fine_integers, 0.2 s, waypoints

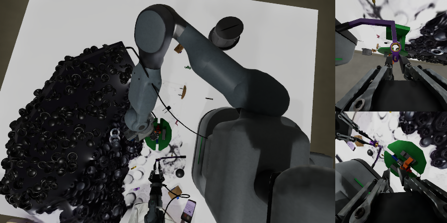R 305 -44 260, -24 23 -94, 66 -67 -34, 23. L 277 108 176, 12 -84 -53, 96 24 -15, 17. Camera 246 -89 1187, 2 -12 -99, -99 -16 0
30495,-4365,25967,-26115,-10690,1983,2289,27677,10763,17640,13314,18513,-9082,1692

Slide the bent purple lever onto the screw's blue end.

30706,-4554,26264,-25794,-11219,2064,2328,28314,9859,18491,14290,16995,-8439,0
